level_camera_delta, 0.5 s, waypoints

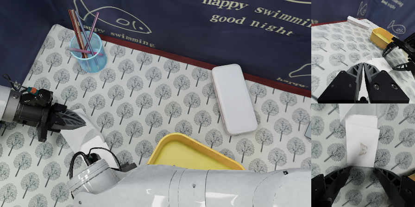R -117 742 14, -8 99 12, 84 0 55, 65. L -204 701 162, 81 57 -12, 13 -38 -92, 0. Camera 757, -1 95 30, 100 1 0

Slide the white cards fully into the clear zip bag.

R489500516500500500460 L500500500500500500500
